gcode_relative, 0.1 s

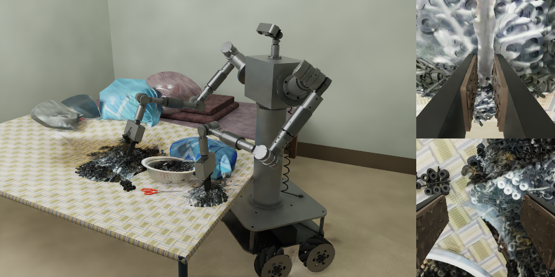R 671 -284 151, 39 9 -92, 22 -98 0, 61. L 340 98 56, -9 3 -100, -67 -74 4, 11. Camera 890 1615 902, -32 -88 -34, -94 34 0

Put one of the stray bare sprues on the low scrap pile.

T1 G91 G1 X0.0 Y0.0 Z0.0 A0.0 B0.0 C0.0 S60.3
T2 G91 G1 X0.0 Y0.0 Z0.0 A0.0 B0.0 C0.0 S8.8
